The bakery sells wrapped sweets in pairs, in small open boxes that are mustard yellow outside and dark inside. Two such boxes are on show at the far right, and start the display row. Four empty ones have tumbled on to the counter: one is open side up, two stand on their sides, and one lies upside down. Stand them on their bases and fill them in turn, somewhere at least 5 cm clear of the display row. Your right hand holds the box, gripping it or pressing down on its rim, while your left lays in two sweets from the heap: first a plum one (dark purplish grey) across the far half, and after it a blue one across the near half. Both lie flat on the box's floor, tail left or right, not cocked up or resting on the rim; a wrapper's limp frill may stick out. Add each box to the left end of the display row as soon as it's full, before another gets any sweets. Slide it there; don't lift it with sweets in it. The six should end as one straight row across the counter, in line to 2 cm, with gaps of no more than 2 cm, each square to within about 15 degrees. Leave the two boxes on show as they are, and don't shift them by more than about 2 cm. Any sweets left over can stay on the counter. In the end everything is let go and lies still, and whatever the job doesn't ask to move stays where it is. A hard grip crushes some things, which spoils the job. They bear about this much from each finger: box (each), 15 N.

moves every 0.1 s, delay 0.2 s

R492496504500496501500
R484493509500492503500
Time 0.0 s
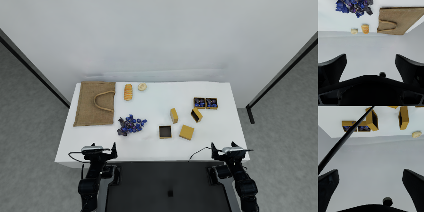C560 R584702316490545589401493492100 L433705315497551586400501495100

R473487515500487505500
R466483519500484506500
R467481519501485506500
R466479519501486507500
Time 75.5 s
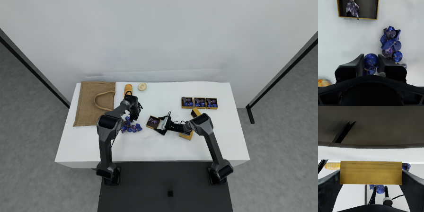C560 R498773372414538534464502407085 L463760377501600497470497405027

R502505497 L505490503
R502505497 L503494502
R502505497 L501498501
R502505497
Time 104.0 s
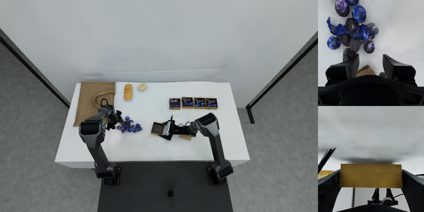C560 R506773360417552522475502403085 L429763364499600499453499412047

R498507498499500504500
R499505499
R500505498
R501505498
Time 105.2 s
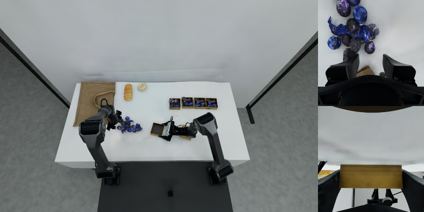C560 R505775359415548522475501403085 L430763364500600499455499411047

R501503498
R501503499
R501503499
R501503499
R501503499 L501510500500501500487
R501503499 L502520499500501500487
R501503499 L503531498500501500493
R501503499 L502538498
R501503499 L502533500
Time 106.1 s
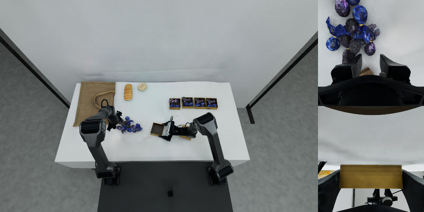C560 R505775359415548522475501403085 L430765365500600500455500411036

R501503499 L501525501
R501503499 L501513501
R501503499 L500506501
R501503499 L500503500500501501486
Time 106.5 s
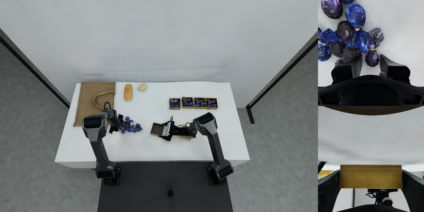C560 R505775359415548522475501403085 L430777364500600499455500411035

R501503499 L500502500499501501486
R501503499 L500502500499501500493
R501503499 L500502499499502500494
R501502499 L500501500500502500494
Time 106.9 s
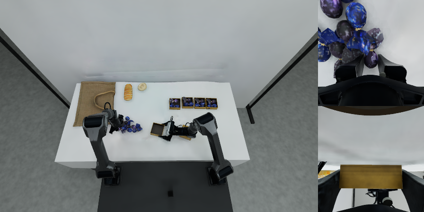C560 R505775359415548522475501403085 L430777364500600500456500410027

R501502499 L500501500500501500494
R501503499 L500493500499501500504
R501503499 L500484500
R501502499 L505466501500499500500
R501502499 L510450503501497500500
R501502499 L516446504502495499500
R501502499 L520450503501493498500
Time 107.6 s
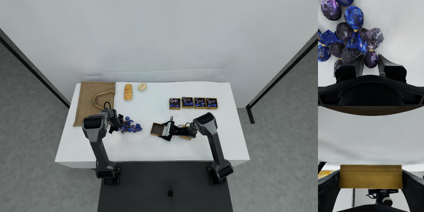C560 R505775359415548522475501403085 L431775363500600497455498411027

R501502499 L518462501501493498500
R501502499 L516471500501494497500
L510481501501495498500
L505487502501497498500
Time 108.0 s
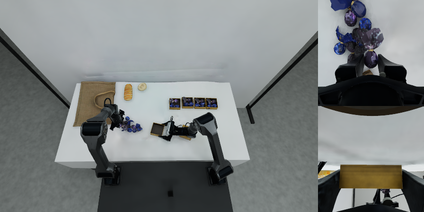C560 R505775359415548522475501403085 L436760364500600498459498409027

L503490503502498499500
L502491503
L502491503
L502491503
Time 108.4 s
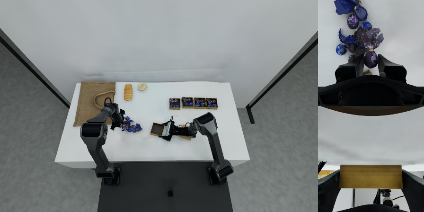C560 R505775359415548522475501403085 L437758363501600497461498408027

L502493503
L502496502
L501498501
hold
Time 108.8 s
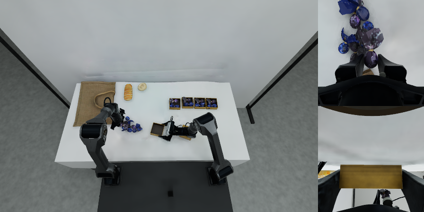C560 R505775359415548522475501403085 L438756364502600499461499408027

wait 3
L511502501500499500500
L522504502500498500500
L534506502500497500500
L540509502500496500500
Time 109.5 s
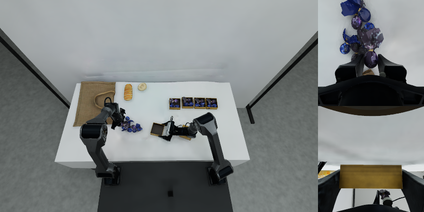C560 R505775359415548522475501403085 L440756364502600499462500407027

L543511502499496501500
L529509502499497501500
L528509501500497501500
L532510500500496500500
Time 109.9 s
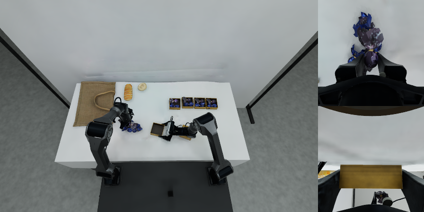C560 R505775359415548522475501403085 L453757365502600499465500406027

L539511500500496501500
L529510500
L529510501500497501500
L532510501500497501500
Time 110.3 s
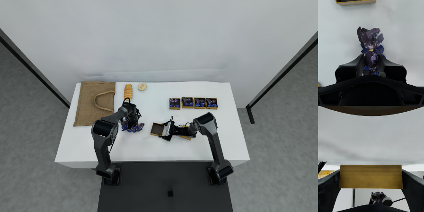C560 R505775359415548522475501403085 L464759365502600499469499405027

L539511501500497501500
L528509500
L528510499500497502500
L530511499499497502500
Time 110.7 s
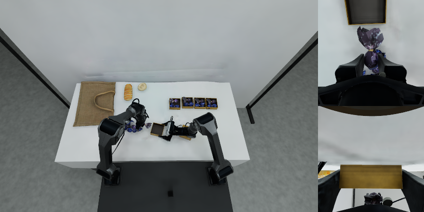C560 R505775359415548522475501403085 L476761366502600500473501404027

L537512499499497502500
L526510498
L523517498499498502500
L524524499499497502500
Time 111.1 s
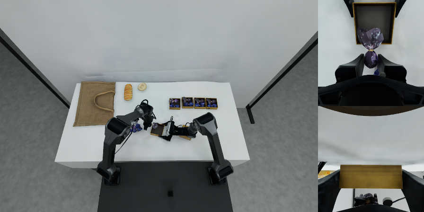C560 R505775359415548522475501403085 L487762366502600501476501403027

L521525499499498502500
L513528501
L505531504
L500529506
